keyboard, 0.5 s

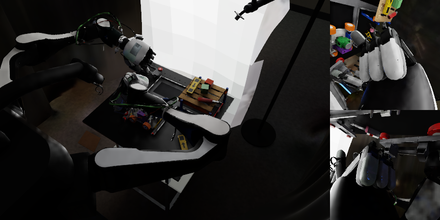R -169 761 693, -77 63 13, -24 -9 -97, 73, tips 33 119 72, 36 21 79, 23 74 6, 39 72 -7, 54 70 -19. L -95 746 846, -1 96 -28, 82 -16 -55, 36, tips 35 -105 75, 36 -43 78, 19 -74 13, 34 -73 -1, 49 -73 -14. Camera 899, 0 77 64, 100 0 0

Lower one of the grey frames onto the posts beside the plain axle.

R> d35 r11 s8 k4 e2 j19 x43 L> z6
